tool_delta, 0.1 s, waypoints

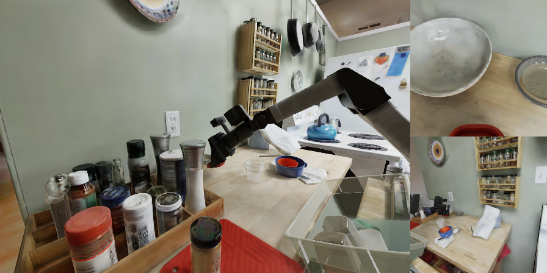R 42 236 614, -72 60 35, 43 0 90, 68. Camera 289, 0 20 98, 100 1 0

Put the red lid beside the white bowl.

R477503516500494499493
